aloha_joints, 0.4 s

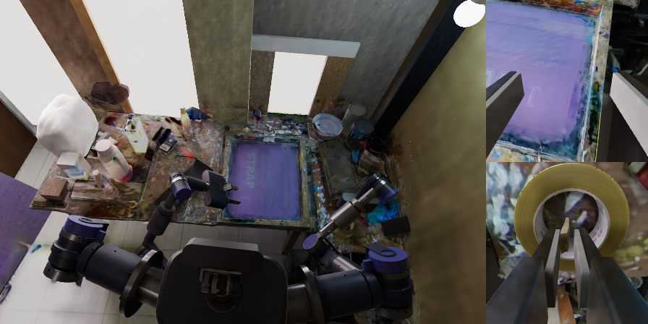R joints 127 -98 -35 -105 -42 122 -53, 404 -512 99, -10 0 -100, 1 -100 0, 9. L joints 66 105 -69 -110 -23 95 24, 400 21 214, 18 -70 -69, -97 -25 0, 61. Camera -150 -40 1371, 53 4 -85, 10 -100 2
[1.151, 1.828, -1.200, -1.918, -0.393, 1.661, 0.426, 0.68, 2.223, -1.711, -0.616, -1.824, -0.738, 2.122, -0.924, 0.10]

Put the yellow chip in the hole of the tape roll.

[1.151, 1.828, -1.200, -1.918, -0.393, 1.661, 0.426, 0.67, 2.203, -1.721, -0.590, -1.813, -0.733, 2.085, -0.918, 0.00]
